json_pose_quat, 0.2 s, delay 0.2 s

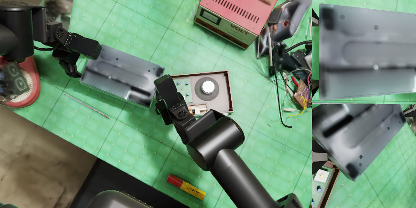R 379 112 79, 36 54 -76, 83 -55 1, 0. L 356 371 66, 2 -32 -95, -99 -13 2, 83. Camera 202 35 1059, 14 8 -99, 48 -88 0
{"right": {"position": [0.379, 0.112, 0.079], "rotation": [0.160, -0.825, -0.446, -0.308], "gripper": 0.000}, "left": {"position": [0.356, 0.371, 0.066], "rotation": [0.115, 0.743, -0.649, 0.116], "gripper": 0.083}}

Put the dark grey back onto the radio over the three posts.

{"right": {"position": [0.415, 0.050, 0.085], "rotation": [0.189, -0.785, -0.509, -0.297]}, "left": {"position": [0.364, 0.282, 0.075], "rotation": [0.112, 0.784, -0.595, 0.142]}}
